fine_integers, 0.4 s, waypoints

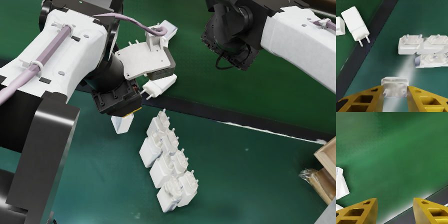R 415 -82 158, 61 -31 -73, -47 -88 -2, 34. L 265 96 127, 26 -50 -82, -89 -46 0, 21. Camera -173 159 704, 58 -18 -79, 6 -96 27
41524,-8153,15767,26928,-6865,10761,3429,26538,9559,12653,23384,-14249,7274,2115

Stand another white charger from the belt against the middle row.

41606,-8703,16048,26497,-6884,10964,3416,26500,9557,12663,23263,-14303,7374,0
